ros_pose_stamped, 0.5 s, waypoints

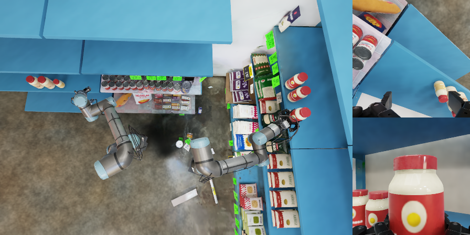R 494 -686 541, 76 -65 0, -65 -76 0, 70. L 215 777 261, 31 51 -80, -86 52 0, 87. Camera -18 -3 1656, 21 2 -98, 33 -94 5
right_pose: {position: {x: 0.4941, y: -0.6859, z: 0.5411}, orientation: {x: 0.666, y: -0.243, z: 0.662, w: 0.244}}
right_gripper: {position: 0.0699}
left_pose: {position: {x: 0.2147, y: 0.7771, z: 0.2609}, orientation: {x: -0.466, y: 0.827, z: 0.153, w: 0.274}}
left_gripper: {position: 0.0868}

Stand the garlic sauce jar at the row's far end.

right_pose: {position: {x: 0.4940, y: -0.6858, z: 0.5412}, orientation: {x: 0.665, y: -0.243, z: 0.662, w: 0.244}}
right_gripper: {position: 0.0298}
left_pose: {position: {x: 0.2926, y: 0.6308, z: 0.2695}, orientation: {x: -0.526, y: 0.819, z: 0.117, w: 0.198}}
left_gripper: {position: 0.0873}
